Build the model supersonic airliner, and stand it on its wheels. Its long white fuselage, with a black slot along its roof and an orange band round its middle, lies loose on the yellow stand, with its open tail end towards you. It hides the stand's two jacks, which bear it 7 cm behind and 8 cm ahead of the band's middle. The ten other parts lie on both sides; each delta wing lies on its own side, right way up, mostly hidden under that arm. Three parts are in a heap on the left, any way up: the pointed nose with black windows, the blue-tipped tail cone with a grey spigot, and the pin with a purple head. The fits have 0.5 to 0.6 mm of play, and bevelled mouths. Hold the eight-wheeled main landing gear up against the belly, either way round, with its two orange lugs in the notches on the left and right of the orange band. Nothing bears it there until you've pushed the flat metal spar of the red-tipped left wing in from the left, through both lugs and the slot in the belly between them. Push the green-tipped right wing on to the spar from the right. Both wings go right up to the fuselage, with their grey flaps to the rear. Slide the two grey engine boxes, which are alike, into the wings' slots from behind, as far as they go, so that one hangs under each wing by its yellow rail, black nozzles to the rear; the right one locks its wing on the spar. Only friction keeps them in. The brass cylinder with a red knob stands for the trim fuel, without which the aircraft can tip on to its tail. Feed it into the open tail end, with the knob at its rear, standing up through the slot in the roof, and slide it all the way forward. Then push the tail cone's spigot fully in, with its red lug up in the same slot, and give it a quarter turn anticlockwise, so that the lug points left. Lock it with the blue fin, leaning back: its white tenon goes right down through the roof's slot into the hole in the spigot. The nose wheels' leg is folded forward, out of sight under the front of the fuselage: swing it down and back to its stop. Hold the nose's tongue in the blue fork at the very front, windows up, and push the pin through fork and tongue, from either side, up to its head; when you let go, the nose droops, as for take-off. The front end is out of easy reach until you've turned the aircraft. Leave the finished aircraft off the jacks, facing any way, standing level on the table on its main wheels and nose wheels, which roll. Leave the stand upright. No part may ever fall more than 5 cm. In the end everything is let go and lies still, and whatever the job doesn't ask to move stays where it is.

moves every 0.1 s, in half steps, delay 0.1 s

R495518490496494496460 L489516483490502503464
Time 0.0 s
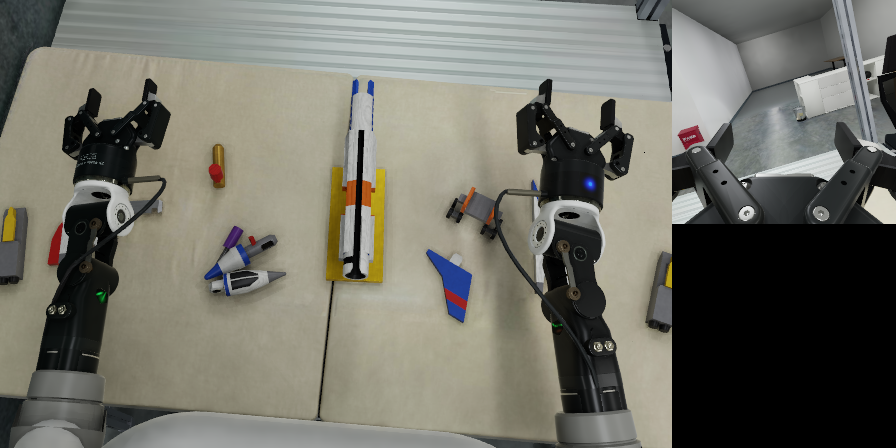C567 R580672371517491598595528486090e572683251 L425687383504499600404528504090e422687262

R492534481494488495460 L477532468482502505464
R492548473491484491460 L462542457479500508475
R490552471489482491475 L462546453475502508493
R492548473489484491488 L464540455477502508500
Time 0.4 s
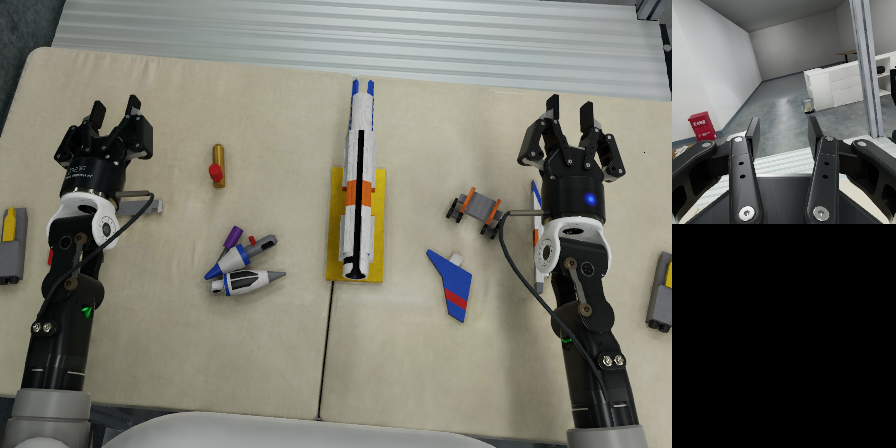C567 R578678367508495600597523494042e575684247 L421694376506513599403525502055e418689257

R492546471491486491500 L464540455479502508500
R489550469491484491500 L464544453477502508500
R490548471491484491500 L464542455477502508500
R492550473489484491500 L464540455479502508500
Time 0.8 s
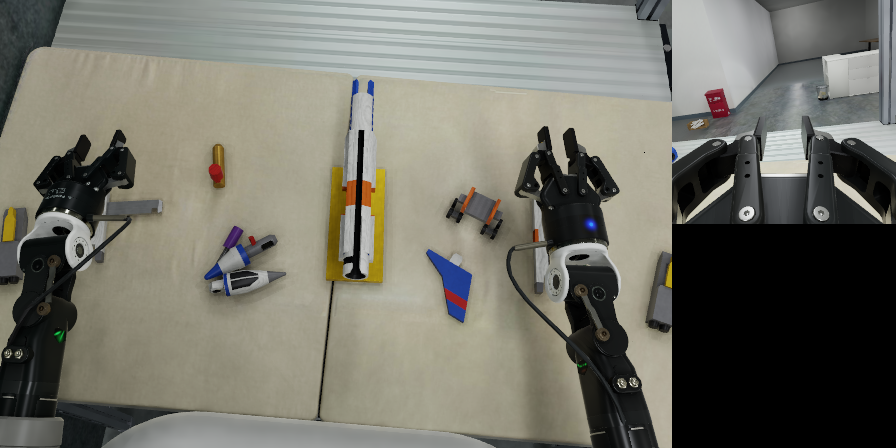C567 R575688361496501600598517504035e580684241 L414702367507530595402520500055e411690250

R490552471489482491500 L462542453477502510500
R492550473489484491500 L464540457477502508500
R492550471489486491500 L466538457479502508500
R489554469491484491500 L464542453477502508500
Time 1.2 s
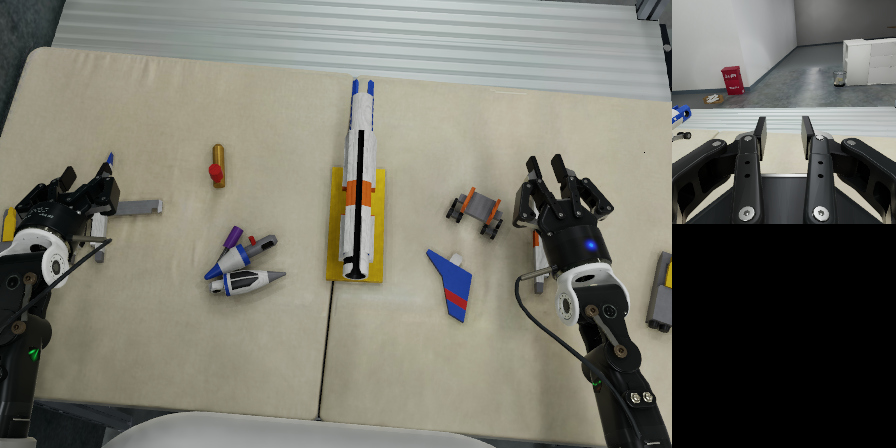C567 R573697356484509598598511515035e584683237 L408711358506546589401515499055e405689244

R492552471491484491500 L464542455477502508500
R494554472489484491500 L464538457477502508500
R492558471489482491500 L464540453477504508500
R492556471491484491500 L466538457479504508500
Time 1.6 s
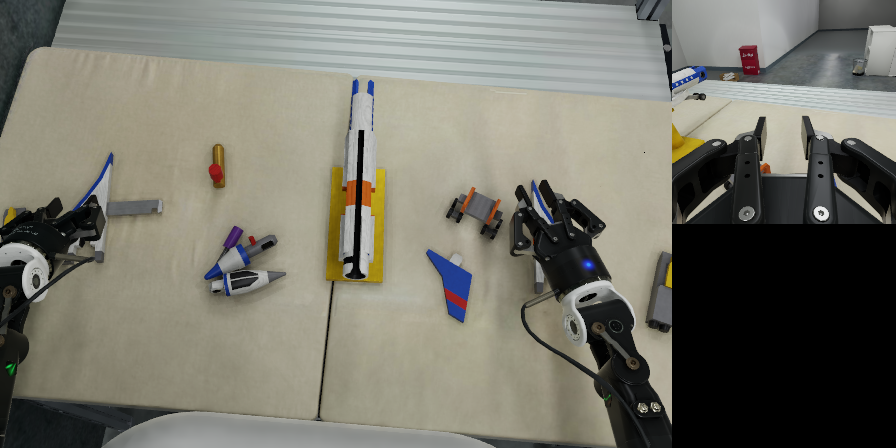C567 R571708350473516595596506526035e587682235 L401719349505561579400510499055e400687240

R492554475491486493500 L466538457479502508500
R492552477491486493500 L471534460481502508500
R494544480493488493500 L475530466483502507500
R495534486496492494500 L480526474484502505500
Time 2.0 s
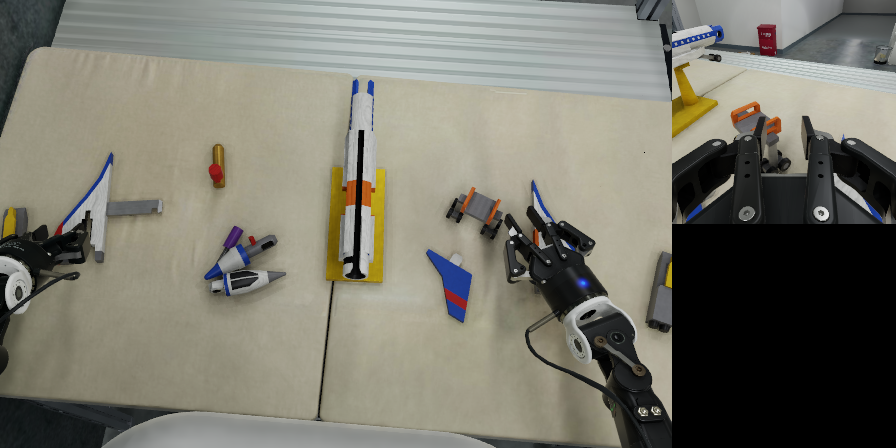C567 R569719345464524590593503536035e588681234 L395726340503572569400504500055e395684237

R495522490496494498500 L487516483490502503500
R495518492498496498500 L489512485494500502500
R498518494498496498500 L491514485492500503500
R496518494 L491514487492502503500
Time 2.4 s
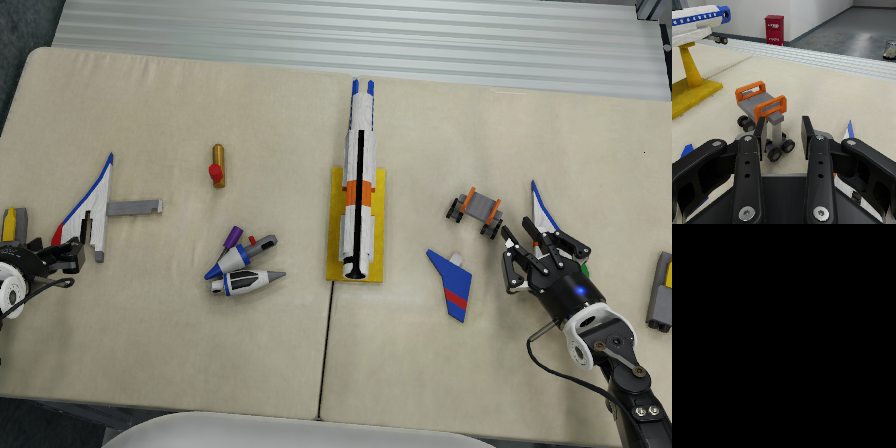C567 R568724342461527588592502540035e588681235 L392730337502577564400502500055e393683236

R496512496498496498500 L491510489494502502500
R496514494 L491508489494500502500
R498512496500496498500 L493510489
R496514494 L491510489494500502500
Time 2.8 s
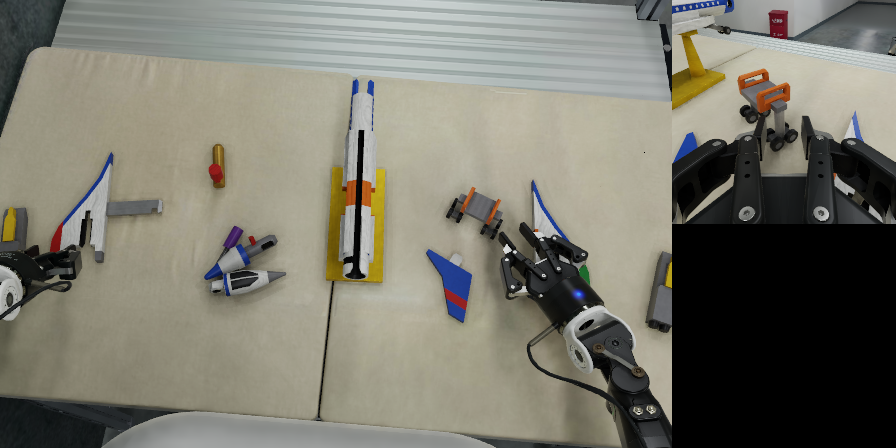C567 R568727341460528587591501542035e588681236 L391732335501579561400501501055e393683236

R496508496498498498500 L493508493
R496504498 L496502498
hold
hold
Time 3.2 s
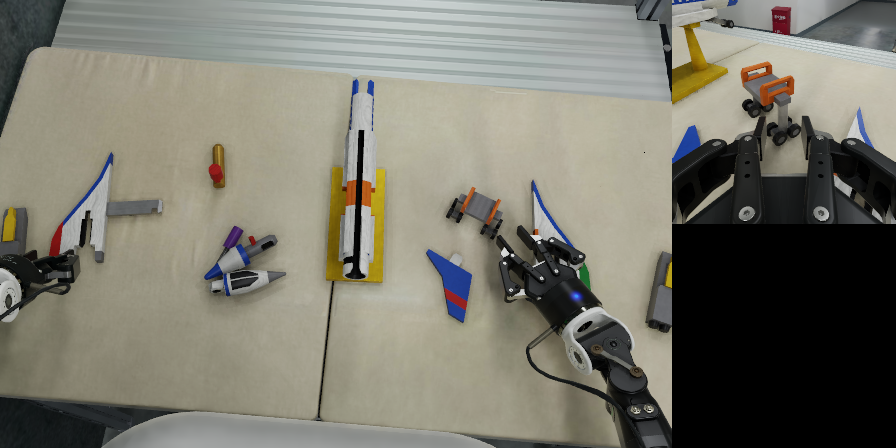C567 R568729341459529586590500543035e588681236 L390733333501581559400500501055e392682236

hold
L500506502
L500510504
L500512506
L502514506
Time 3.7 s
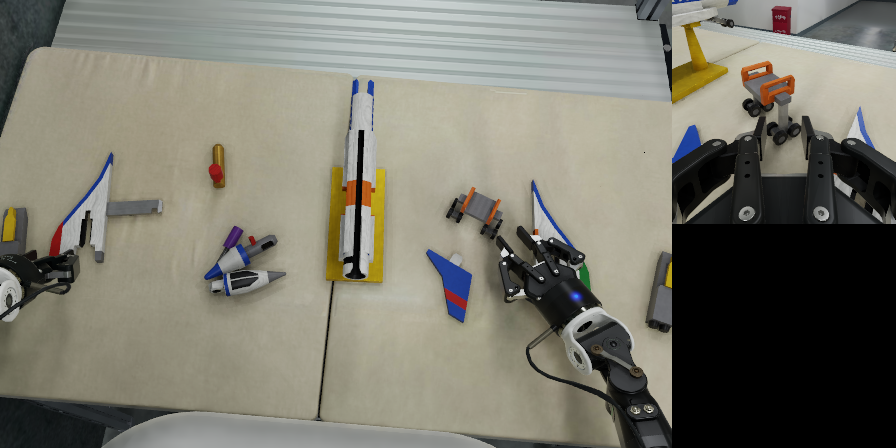C567 R567729341459530586590501543035e588681236 L389734334500581559400500501055e392682236

L504512504
L504510504
L502512506
L502510506
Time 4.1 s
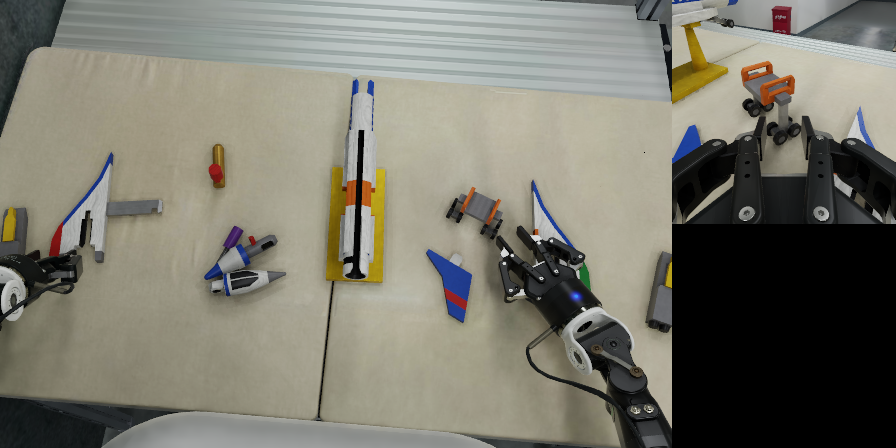C567 R567729341459530586590501543035e588681236 L389737335500581559400500501055e393683238

L502510506
L502512506
L504512504
L504510504
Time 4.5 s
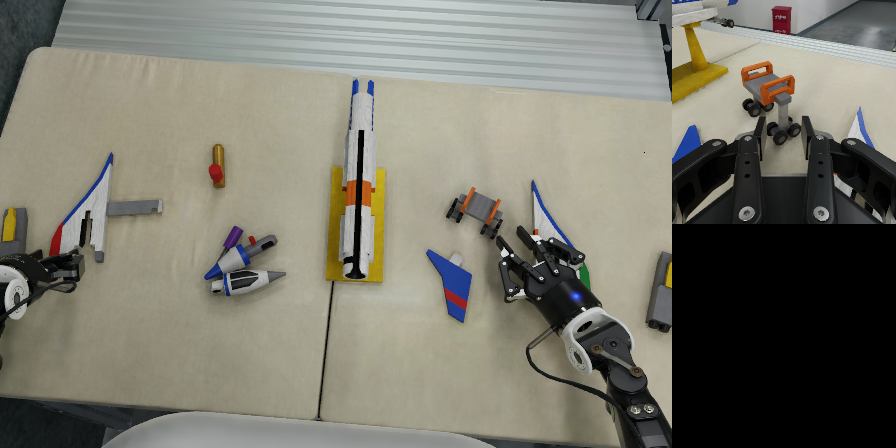C567 R567729341459530586590501543035e588681236 L389739336500581559400500501055e394683239

L502508502
L502506502
L504506500
L500500500
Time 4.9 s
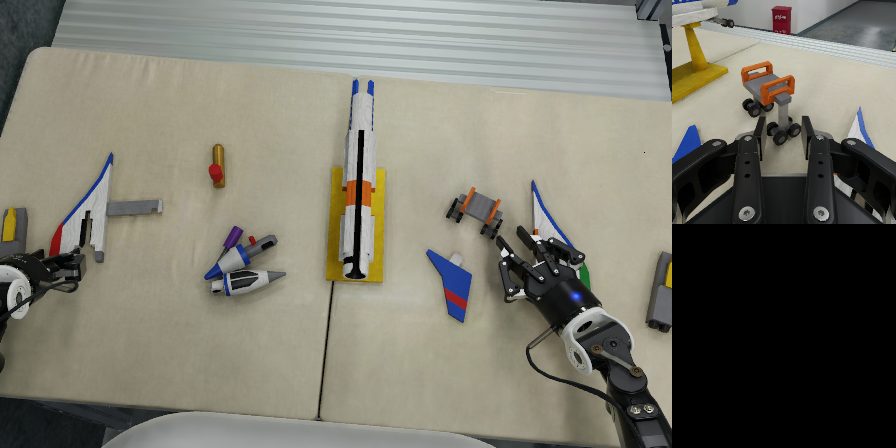C567 R567729341459530586590501543035e588681236 L389740336500580559400500501055e394683240

hold
hold
hold
L500498500
L500496500
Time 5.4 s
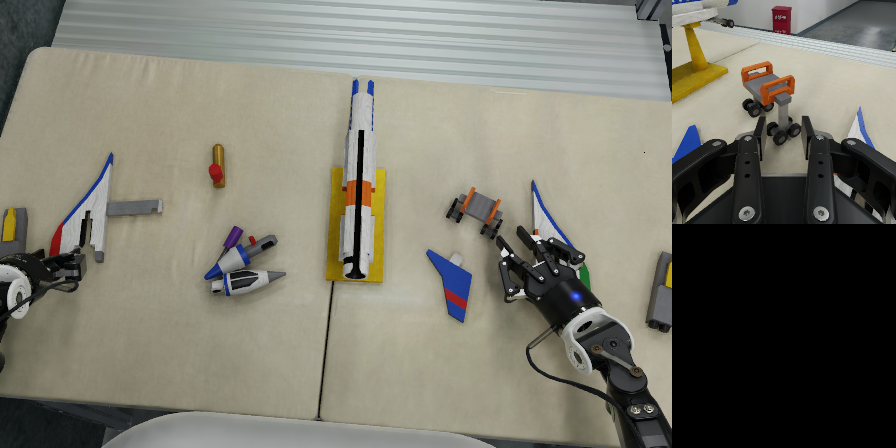C567 R567729341459530586590501543035e588681236 L389740336500581559400500501055e394683240

L500496500500500500460
L500496502502500500460
L498500500502500500460
L498500500500500500461
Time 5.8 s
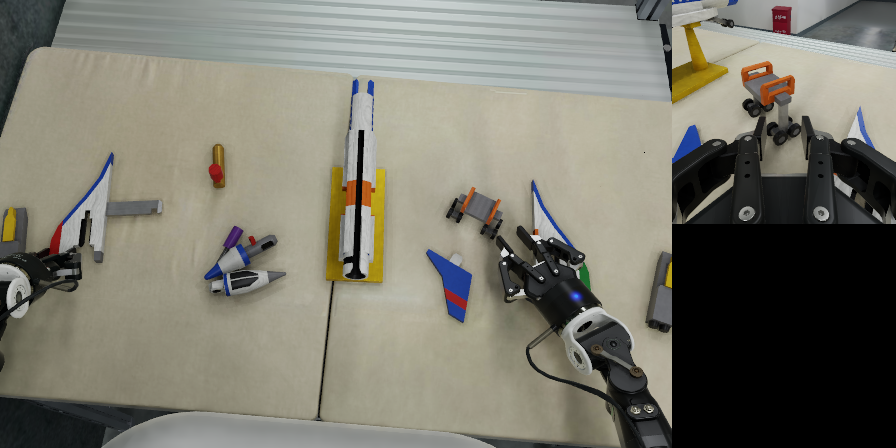C567 R567729341459530586590501543035e588681236 L390739336501580559400500501039e394683240

L498500500500498500461
L498500500500498500461
hold
hold
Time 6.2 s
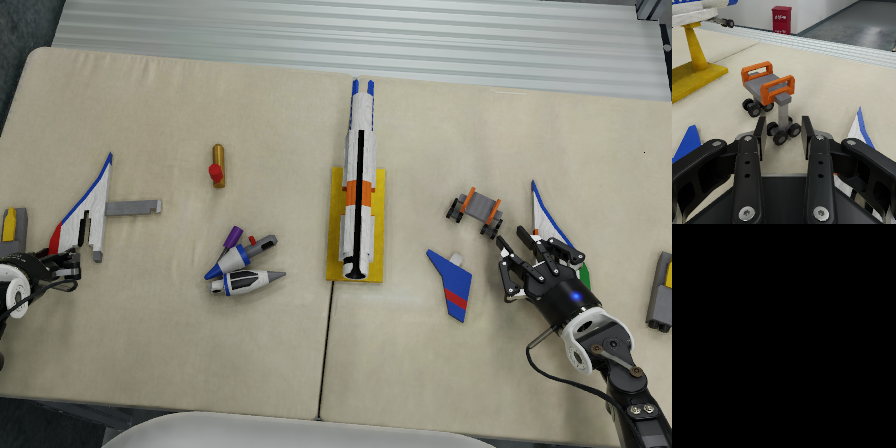C567 R567729341459530586590501543035e587681237 L389739336500580559400500501039e394683240

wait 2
R495504508 L508484499
R491506517 L514470499
R484508525 L530468500500502502490
R482510530 L542474497500504502490
R482512528 L556478496
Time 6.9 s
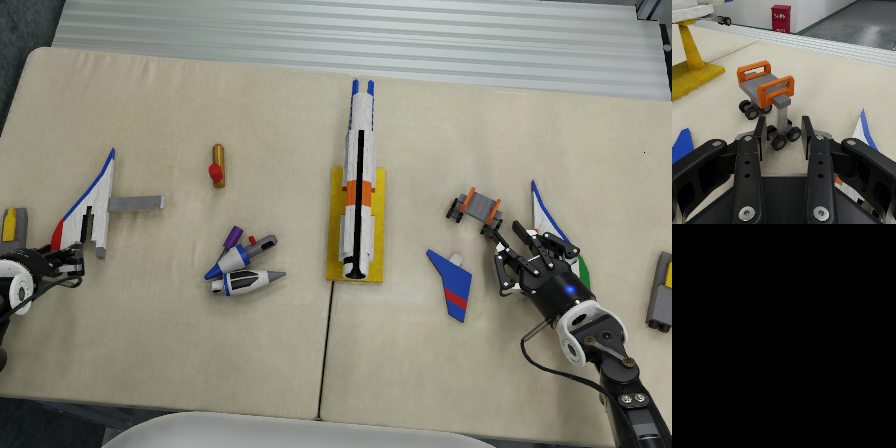C567 R566731344459530586590500543035e585681240 L393734336500581559400499501039e395684239

R486510525 L560480495
R489508519 L566482497500504498490
R491504513 L570482496
R494504504 L570482496502504500490
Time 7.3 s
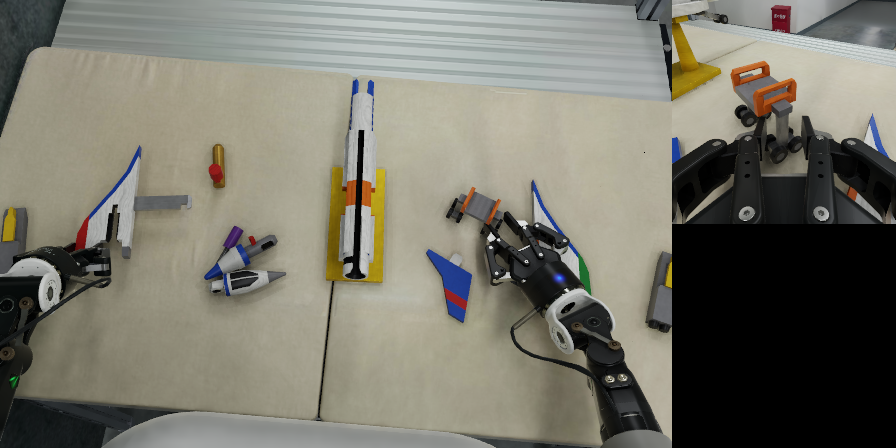C567 R564732349459530586590500543035e581681246 L405730335501581559400499502039e398686238

R496502502 L572480498502506500490
R498500500500498502465 L572482496
R498500500500498502465 L572480498502504498490
R498502500500500500479 L572480498
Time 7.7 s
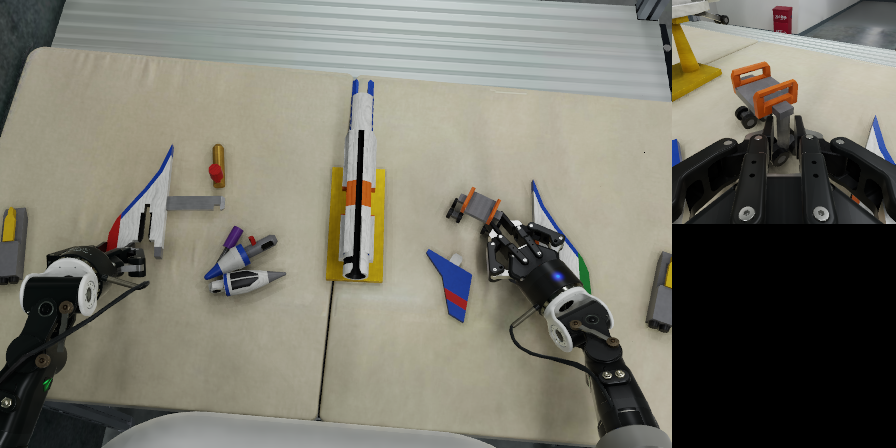C567 R563733349458529586590501543017e581681248 L419727334502581559400499505039e402688239

R498502498500500500489 L570480498500504498490
R498500498500500500489 L574480498
R500500500500500500489 L572478498502504500490
R498490498 L572478498
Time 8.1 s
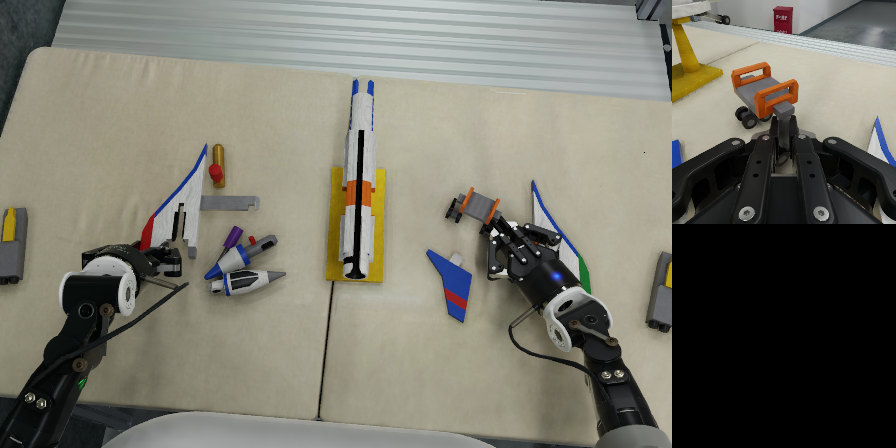C567 R563733349458529586590501544012e581681247 L433723333503581559400499507039e408691241

R494480496500496500490 L572480498500504498490
R469478488502486500490e521490490 L574480498500506498490
R448482482502478500490 L572478498
R436490479500474500490 L560480499
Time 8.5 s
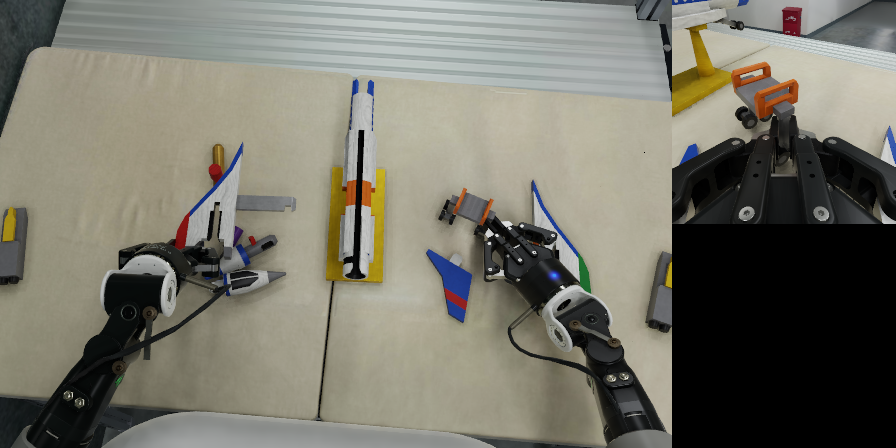C567 R558730347452529583587501549012e583680246 L447720332505581558400499509039e415692245

R432492479500474500490 L550484500502504498490
R443494485502478500490 L538488499
R447496486502478500490 L532490499
R451496486500480500490 L528490500
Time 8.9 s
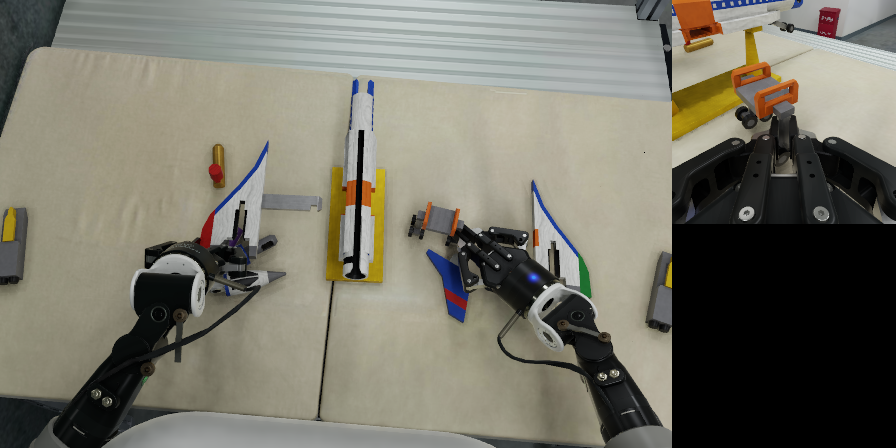C567 R546729343439530573577501564012e583680247 L456717331506581559401500511039e420693247

R457496489500484502490 L524492500
R463496491502486502490e505488518 L518494499
R475496494502490500490e509486515 L512496499
R486496497500492498490 L506496502
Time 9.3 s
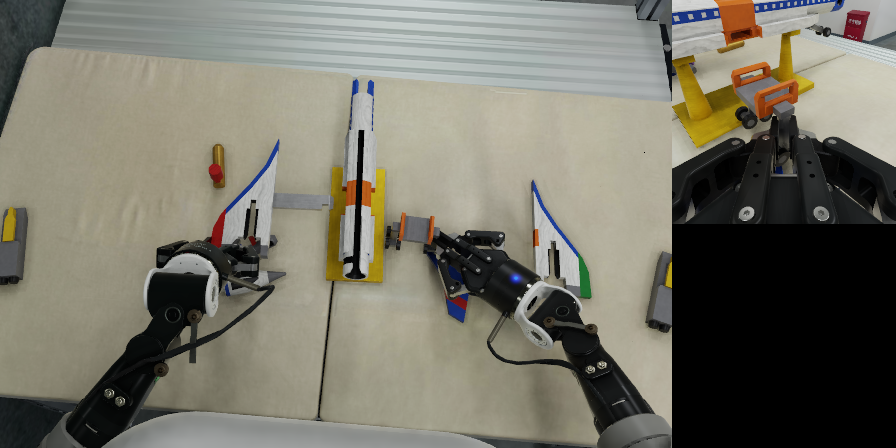C567 R537729340430529566569501572012e583679249 L459716331506581559401500511039e423693248

R484494497500494500490 L504498502e491496507
R482496497500494500490 Le491496507
R482498495502494500490
R484498495502494500490
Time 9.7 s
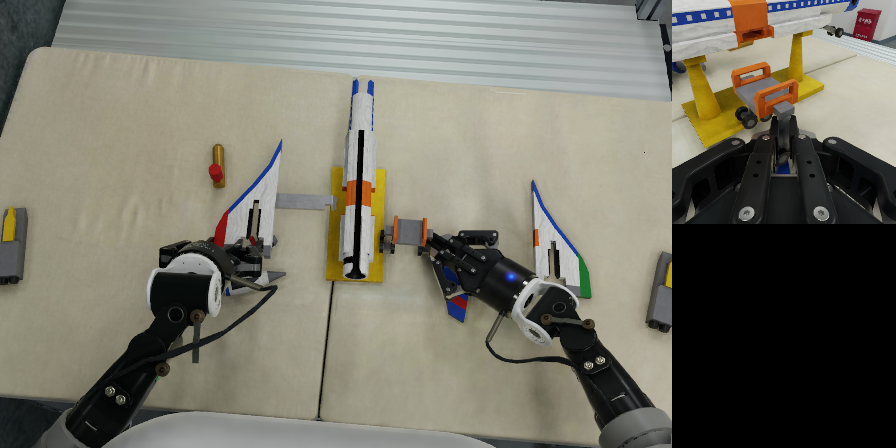C567 R534729339428530563566501575012e583678251 L460716331507581559401500511039e422693249

R484498497500494502490e505488516
R486496497500494502490e505486518
R496496500
R500496502
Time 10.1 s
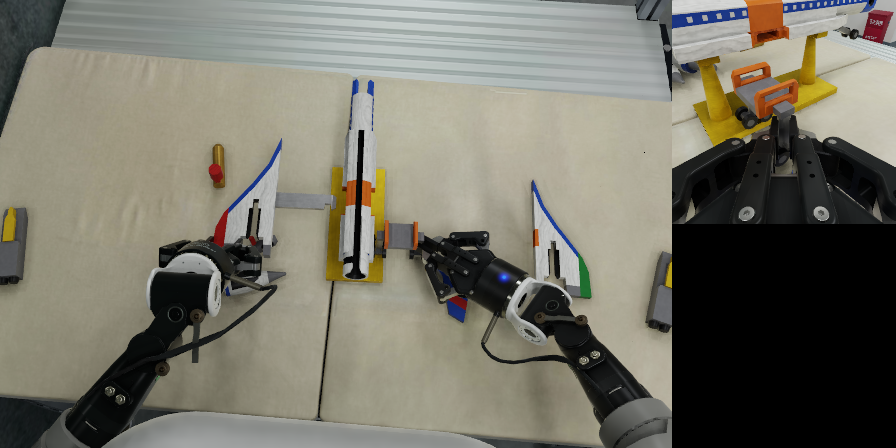C567 R531729338425529560563501578012e583676253 L460716331506581559401500511039e422693249

R498496502
R500496502
R500496502
R500496502
R498496502
hold
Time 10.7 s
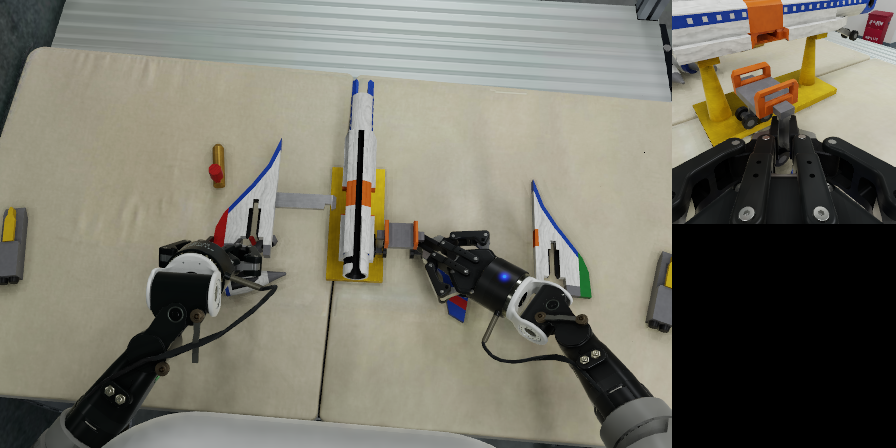C567 R531729338425529560563501578012e583676253 L460716331506581559401500511039e422693249

hold
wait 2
R487500509
R473500516
R458498521
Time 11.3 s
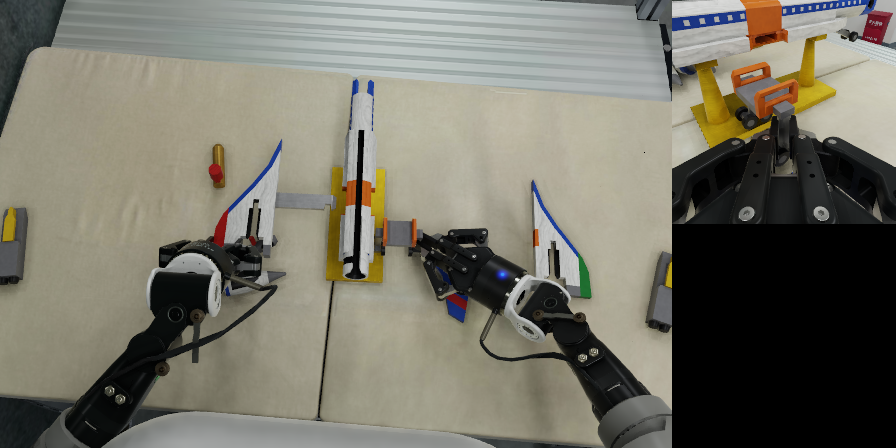C567 R530729339425529560563501578012e582676254 L460716331506581559401500511039e422693249

R454498524
R450498526498500502490
R454498526
R469498517e480492524
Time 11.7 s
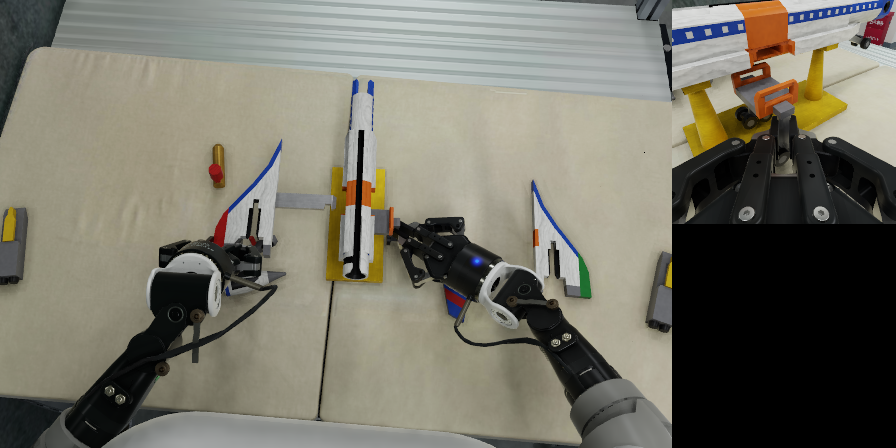C567 R521729344425529560563502578012e576677258 L460716331506581559401500511039e422693249

R475498514e484490521
R477500514
R477498512
R488500505
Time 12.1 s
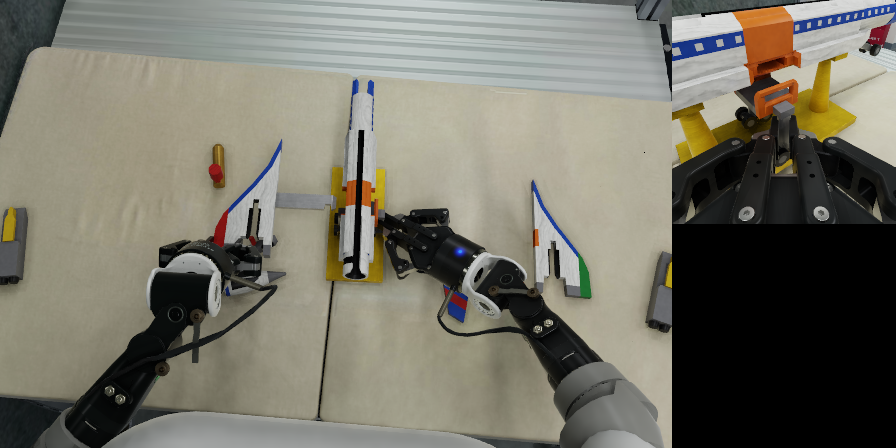C567 R516728347425529560563502578012e572676262 L460716331506581559401500511039e422693249

R496500502
R498496500
R498490498
R500488500
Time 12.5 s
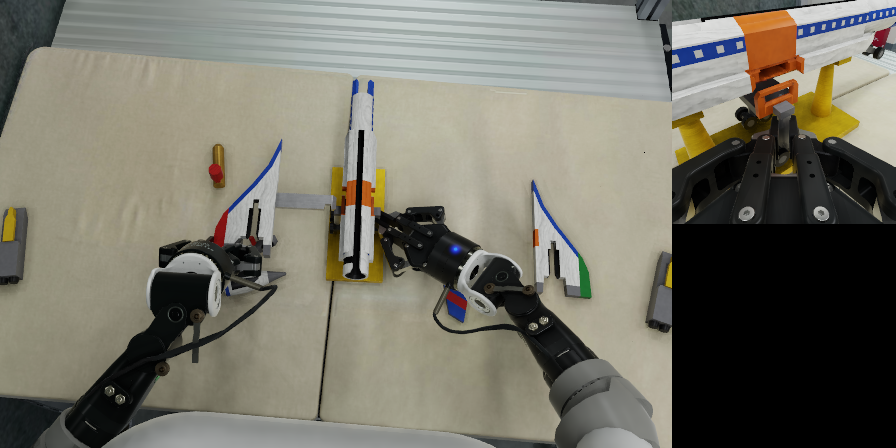C567 R515728348425529560563502578012e571676263 L460716331506581559401500511039e422693249

R502488500
R500486500
R502486500
R500486500
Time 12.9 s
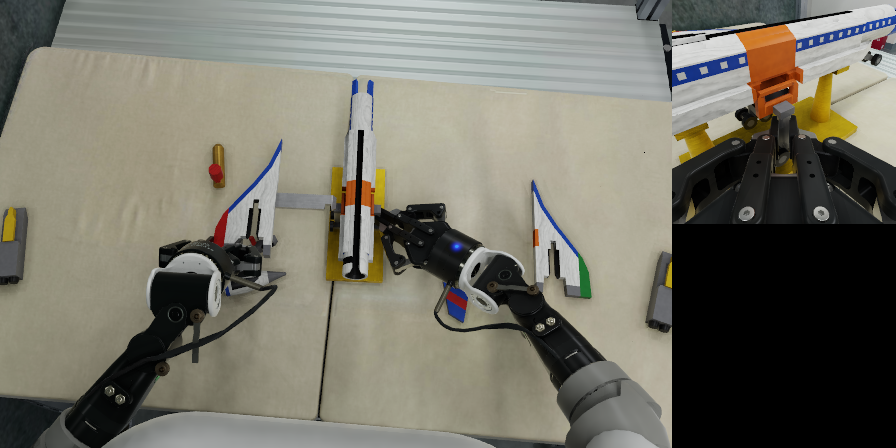C567 R515725348425530560563502578012e574675262 L460716331506581559401500511039e422693249

R500488500
R500494498e510492505
Re506492505
hold
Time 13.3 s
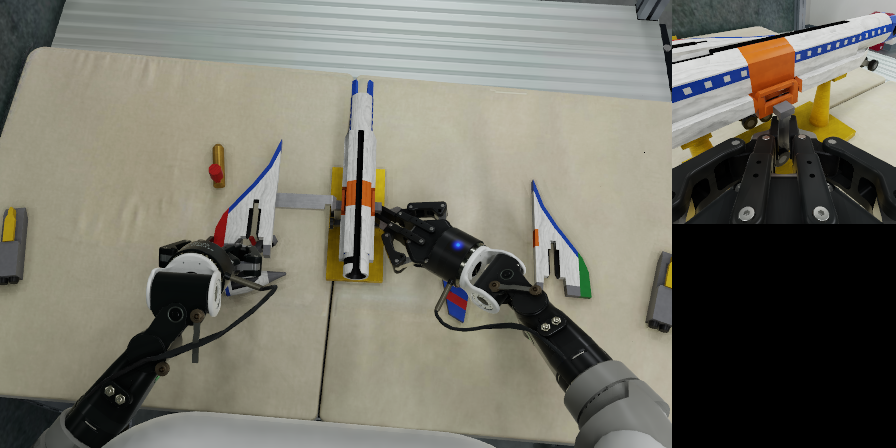C567 R515723348425529560563502577012e575675262 L460716331506581559401500511039e422693249

hold
hold
L504498500502502502490
L508496497
L512496497502500502490
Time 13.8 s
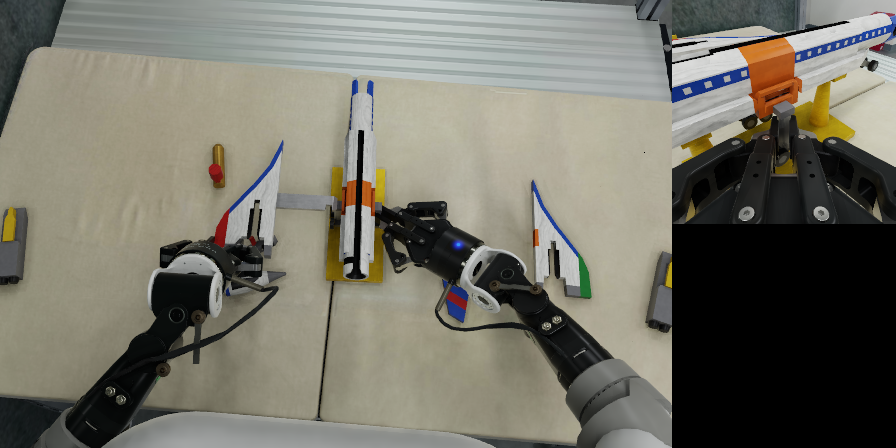C567 R515723348425529560563502578012e576674262 L461716331506580559401499512039e422693249

L516496499
L514498499
L512498501
L514500499
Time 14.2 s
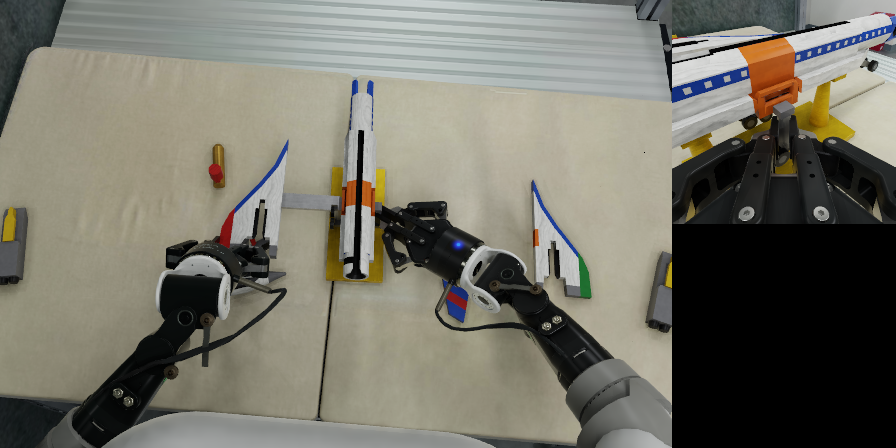C567 R515723348425529560563502578012e576674262 L463715331506580560401498511039e423693250

L516500499
L516502499
L518502499
L520500498
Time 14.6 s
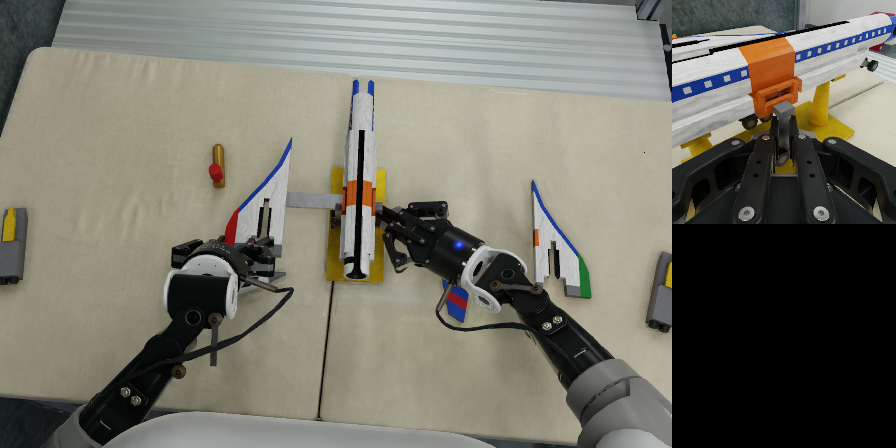C567 R516723348426529560563502577012e576674262 L464715331505580560401498511039e425693250

L500500500500500500490
R494498498 L500500500
R494498498
R496500498
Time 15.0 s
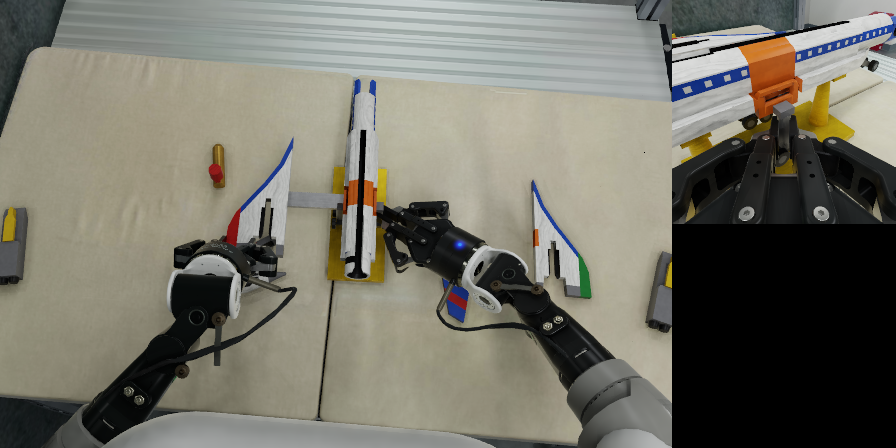C567 R516723348426529560563501577012e576674262 L465715331505580560401498511039e426693251

R496500500
hold
hold
L504500498
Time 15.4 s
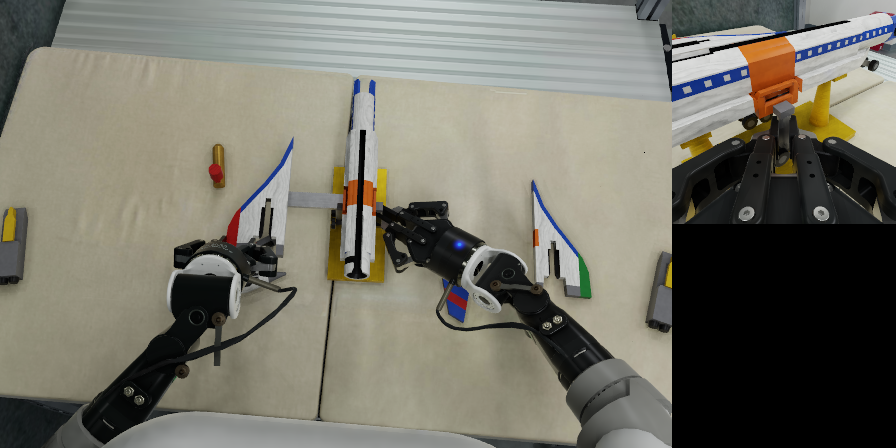C567 R516723348426529560563502577012e576674262 L465715331505580560401498511039e426693251

L506500498
L510500497
L514500499
L514500499
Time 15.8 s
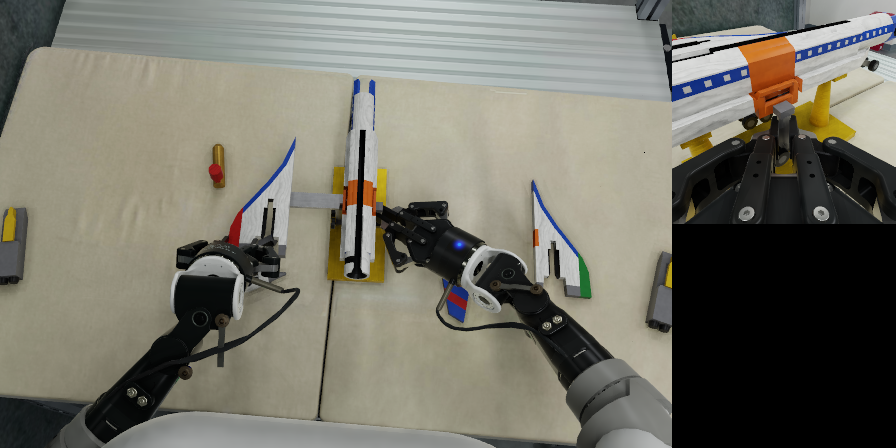C567 R516723348426529560563502577012e576674262 L466715331504580560401498510039e426693251

L516500499
L518500499
L516500499
L514500499
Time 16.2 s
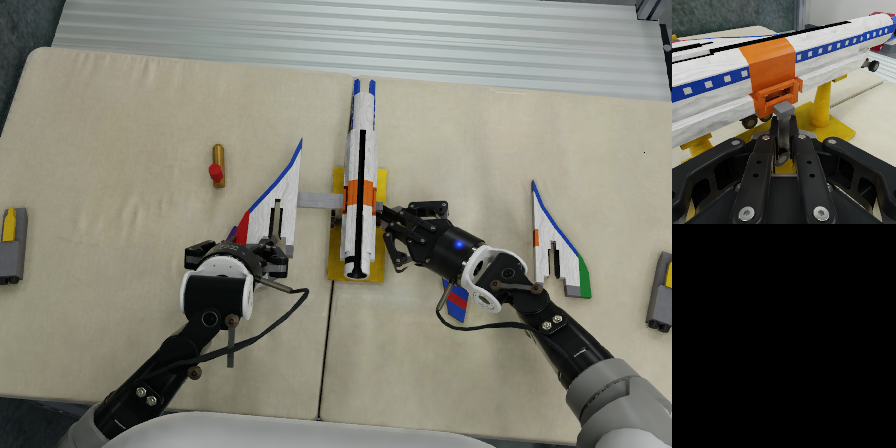C567 R515723348426529560563502578012e576674262 L469715331505580560401498511039e429694251

L516500499
L514500499
L514500499
L516500499
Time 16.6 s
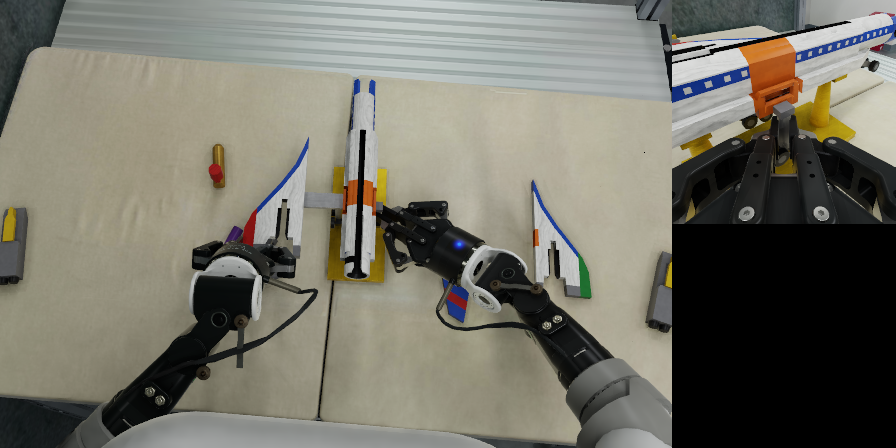C567 R515723348425529560563502578012e576674262 L471715331505580560401498511039e430694252

L514500499
L516500499
Re504492506 L516500499
Re504492506 L514500499
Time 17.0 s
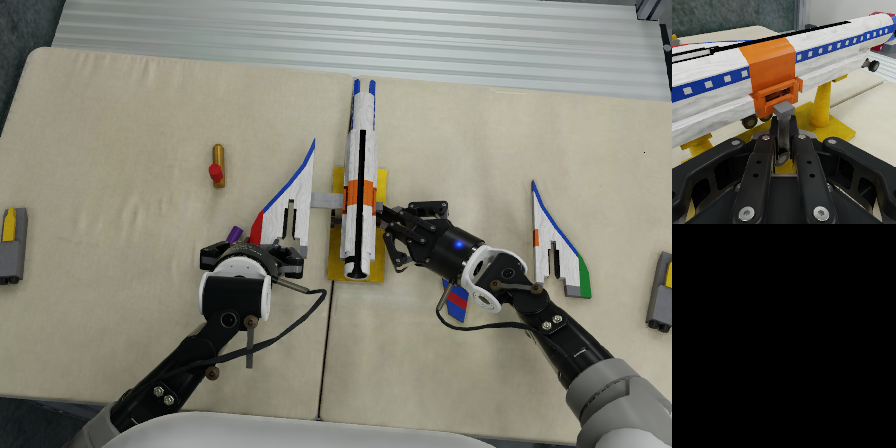C567 R515723348425529560563502577012e576674262 L474715331505580560401498510039e432694252

L514500499
L514500499
L514500499
L516498499
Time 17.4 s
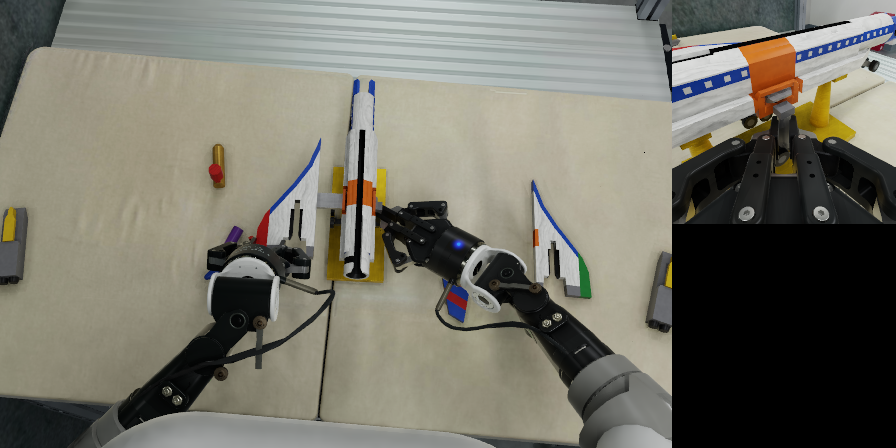C567 R515723348425529560563502578012e576673263 L476715331504580560401498510039e434694252

L518498499
L516500499
Re502498502 L508500499e499496510
L510500499
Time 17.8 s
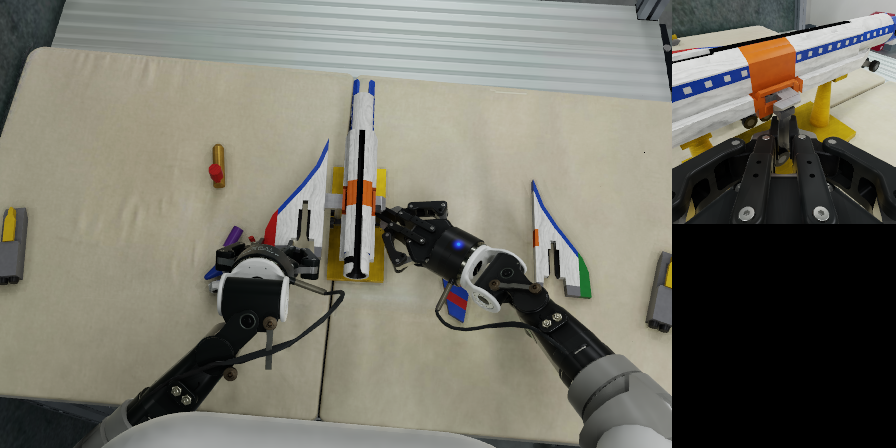C567 R515723348425529560563502578012e576673263 L479715331505580560401498510039e436693253

Re502498500 L506498500e495496512
L510500499
L506500500
L504500500
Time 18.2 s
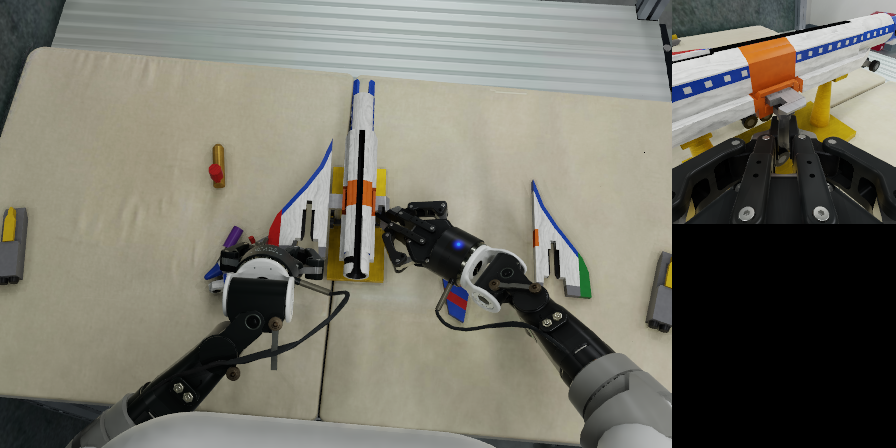C567 R515723348425529560563502578012e576673263 L480715330505580560401498511039e436693255

hold
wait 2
R500500500498504500490 L500500502498502500490
R500500500498508500490 L496500504500504500490
R500500500500510500490 L493500509500508500490
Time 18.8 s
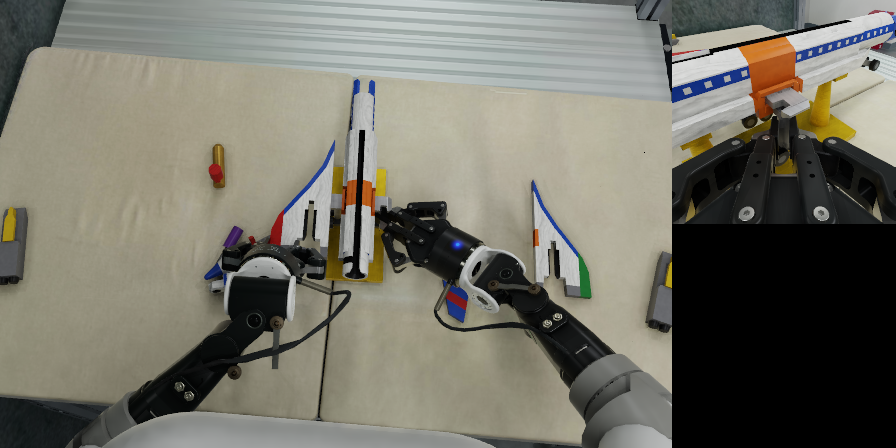C567 R515723348426530561564502577012e577673263 L481715331505580560401498512039e435693255

R500500498500512500490 L491500511500512500490
R502498498500512502490 L491500513500512500490
R502498498500512502490 L491500513500510500490
R502500498500510500490 L493498511500510500490
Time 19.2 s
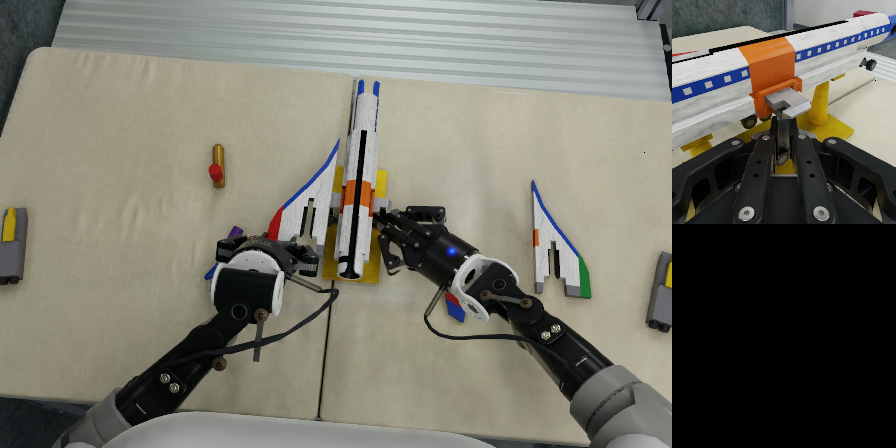C567 R515723348431529566570502572012e578675260 L480715333510580559402498519039e432692256

R502500498498508500490 L493498511500508502490
L495500506
L496500504
R504500500500502500514
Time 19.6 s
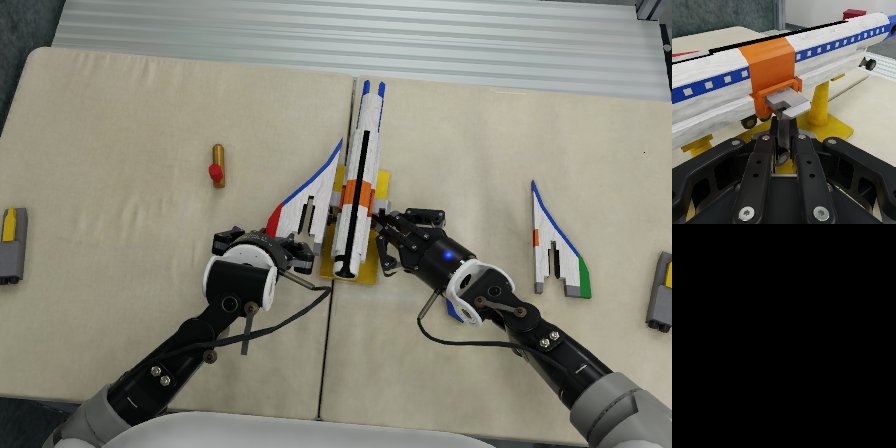C567 R514723347434530569572502569012e578676259 L479715334512580559403498523039e431691257

R504500500500502500510
R504500502500502500507
R506502504
R506502504
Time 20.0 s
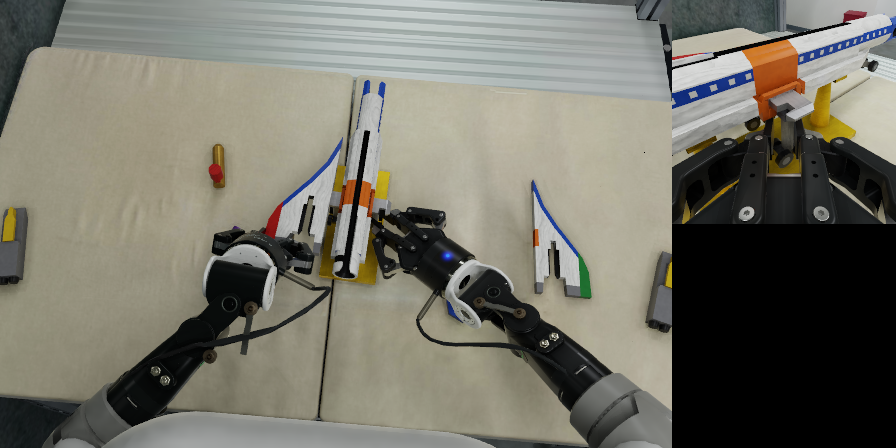C567 R514723347433529569572502569021e578676258 L479715334512580559403498523039e431691257

R504502502
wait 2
R511496491
R520492480
R536490469498502500500
